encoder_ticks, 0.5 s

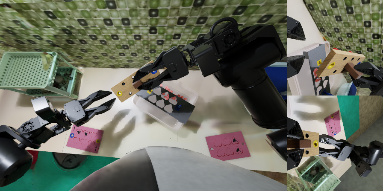R joints -24 -26 37 -116 2 -6 80, 278 95 261, -30 83 -46, 64 54 55, 18. L joints 81 54 30 -133 37 -12 -23, 248 214 174, 58 -72 -38, -76 -65 7, 30. Camera 144 44 607, 26 8 -96, 6 -100 -6
1778,1755,2464,730,2071,1981,2957,18,2964,2658,2384,539,2470,1911,1787,30

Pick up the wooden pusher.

2020,1807,2306,739,1796,2230,2856,0,2964,2658,2384,539,2470,1911,1787,30
